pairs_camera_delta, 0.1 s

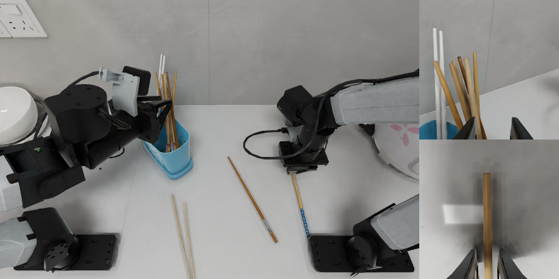R 220 80 621, 1 57 82, 100 -3 1, 18. L -101 -77 493, 50 -53 69, 87 32 -39, 28. Camera 572, -1 -56 -83

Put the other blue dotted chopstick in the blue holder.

R: position x=+1 y=+3 z=+0 rotation rx=-0.5 ry=+0.5 rz=-0.2 grip=-6 | L: position x=-13 y=+18 z=-6 rotation rx=-1.8 ry=-1.9 rz=+1.3 grip=+1
